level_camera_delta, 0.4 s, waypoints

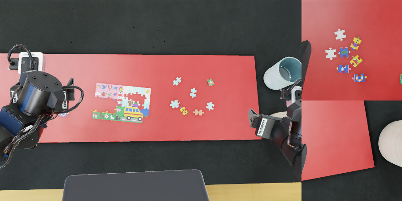R 347 707 107, 10 84 53, 99 -1 -15, 93. L -169 683 173, 0 75 66, 100 -1 1, 95. Camera 852, 8 98 19, 100 -8 0

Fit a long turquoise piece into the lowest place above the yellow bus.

R333485554512483500501 L500500500500500500500
